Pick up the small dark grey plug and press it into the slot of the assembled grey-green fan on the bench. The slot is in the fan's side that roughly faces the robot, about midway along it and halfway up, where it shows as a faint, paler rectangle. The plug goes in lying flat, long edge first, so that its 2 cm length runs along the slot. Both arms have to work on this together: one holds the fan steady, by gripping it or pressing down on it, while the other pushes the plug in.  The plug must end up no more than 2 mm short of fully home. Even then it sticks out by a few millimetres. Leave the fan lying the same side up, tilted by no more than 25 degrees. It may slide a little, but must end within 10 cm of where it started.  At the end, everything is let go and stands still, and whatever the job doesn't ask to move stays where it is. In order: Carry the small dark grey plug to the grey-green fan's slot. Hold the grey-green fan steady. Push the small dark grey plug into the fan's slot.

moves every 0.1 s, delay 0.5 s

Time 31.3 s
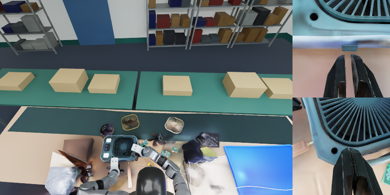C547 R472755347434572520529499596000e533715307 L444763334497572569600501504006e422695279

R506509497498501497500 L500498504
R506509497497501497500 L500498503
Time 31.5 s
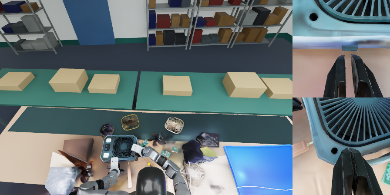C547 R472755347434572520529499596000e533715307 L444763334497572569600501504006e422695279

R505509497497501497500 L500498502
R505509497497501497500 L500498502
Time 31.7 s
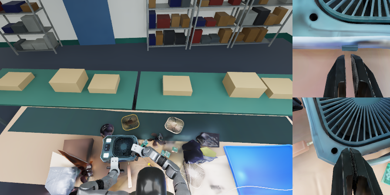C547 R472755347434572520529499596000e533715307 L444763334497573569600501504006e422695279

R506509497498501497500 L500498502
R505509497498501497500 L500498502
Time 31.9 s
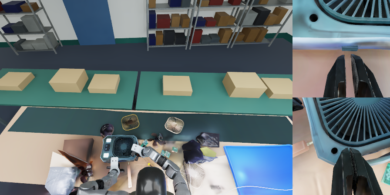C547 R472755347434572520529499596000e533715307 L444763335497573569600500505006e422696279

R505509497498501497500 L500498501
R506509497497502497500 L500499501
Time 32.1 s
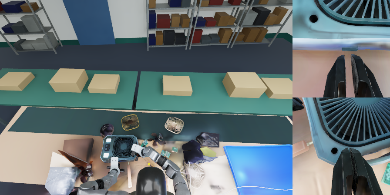C547 R472755347434572520528499596000e533715307 L444763335497572569600500505006e422696279

R505509497498501497500 L501499501
R506510497497501497500
R506510497497501497500
R506509497497501497500
R505509497498501497500
R505509496498501497500
R506509497498501497500 L501499495500501500494
R506509497497501497500 L501499489500501500494
R504500496497501497500 L500496481500500500540
R502492497497502497500 L500497475498500500540
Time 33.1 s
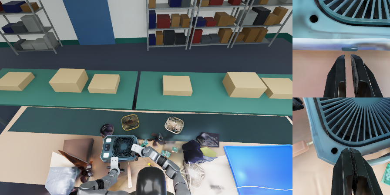C547 R472755347434573520528499596000e533715307 L443763335497572569600500505006e422696279

R501491496497501498500 L500503474495500501531
R504488497498501500540 L501505480495500501524
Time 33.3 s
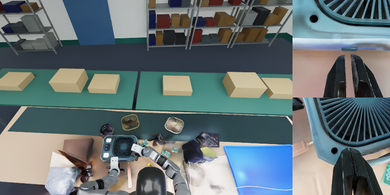C547 R472755347434572520528499596000e533715307 L444763335497572569600500505003e422695279

R504485497500499502540 L500506483495500501515
R505484497500499502540 L498507482494500501508
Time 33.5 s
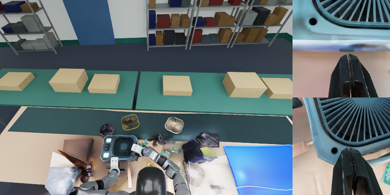C547 R472755347434573520528499596000e533715307 L444760335498570572600499504005e422695278

R503486496500499502523 L498507483494501501500
R502488496500500502510 L499508484494501501500
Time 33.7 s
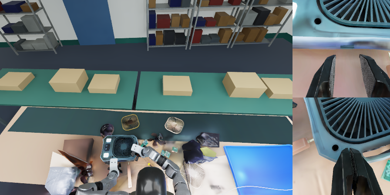C547 R473755346438576520530500595000e533715308 L444758332498569573600499505034e422693277

R501489497 L499509484494500501500
R501490498 L499509484494500501500
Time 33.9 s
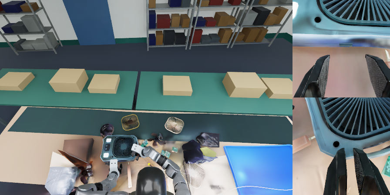C547 R474754346439577519530500595020e534714308 L444757331498568573600498505049e422692277

R501490499 L498509484494500501500
R501491499 L497509485494500501500
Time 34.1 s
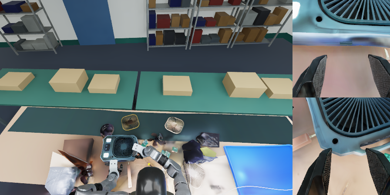C547 R476752345439577519530500595050e536714308 L444757330497568573600499505053e422691276

R501491498 L498510485494500501500
R500492499 L498510486494500501500
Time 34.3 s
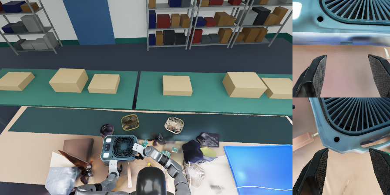C547 R476751345439577519530500595052e537714308 L444756330498568573600499504053e422691276

R499494499 L498510486494500501500
R498495500 L498510486494500501500
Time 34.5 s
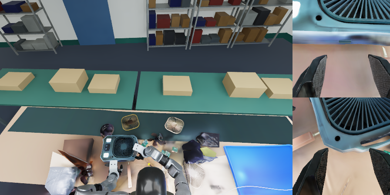C547 R477750344439577519530500595052e537714308 L445756329498568573600498504053e422690276

R498495500 L498511486494500501500
R498495500 L499509490495500501500
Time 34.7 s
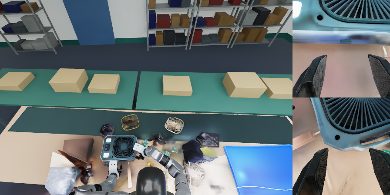C547 R477750344439577519530500595052e538714308 L444756329498568574600498504053e422690276

R498495500 L499506494496500501500
R498496500 L499503496
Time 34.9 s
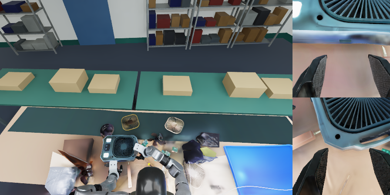C547 R478749344439577519530500595052e538714308 L445756329498568574600498504053e422690276

R499497500 L500502498
R499498501
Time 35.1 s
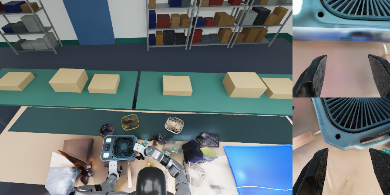C547 R478749344439577519530500595052e538714308 L444757327498569572600499505053e422690275

hold
hold
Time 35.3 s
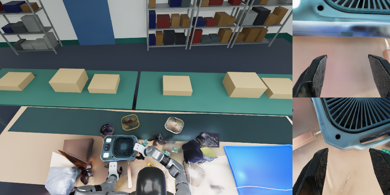C547 R478749344438576519530501595052e538714308 L444758326497570571600499504053e422690275

hold
hold
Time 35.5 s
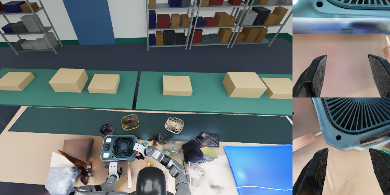C547 R477748344438576519530501595052e538714308 L444758326498571570600500504053e422690275

hold
hold
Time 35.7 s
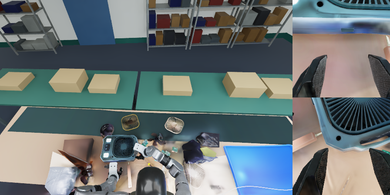C547 R477748344437576519530501595052e538714309 L444758325497572570600500504053e422690275

hold
hold
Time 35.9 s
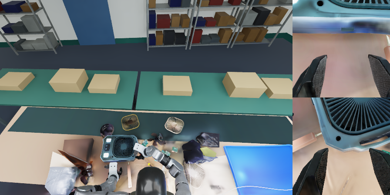C547 R477748344437576519530501595052e538714309 L444758325497572570600500504053e422690275

hold
hold
hold
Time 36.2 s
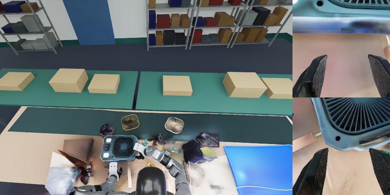C547 R477748344437576519530501595052e538714309 L444758325497572570600500504053e422690275

hold
hold
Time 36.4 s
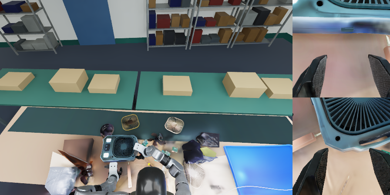C547 R477748344437576519530501595052e538714309 L444758325497572570600500504053e422690275

hold
hold
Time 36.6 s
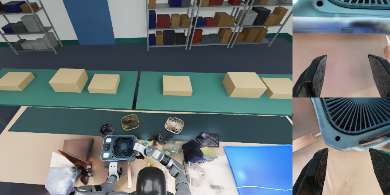C547 R477748344437576519530501595052e538714309 L444758325497572570600500504053e422690275

done
